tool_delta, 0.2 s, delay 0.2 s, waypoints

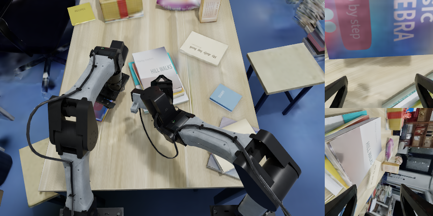R -8 672 445, -3 39 92, -4 -92 39, 63. L -194 768 462, -17 98 6, 34 1 94, 98. Camera 842, -1 88 47, 100 1 0

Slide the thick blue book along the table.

R496470500508499493499 L496511506500502499501
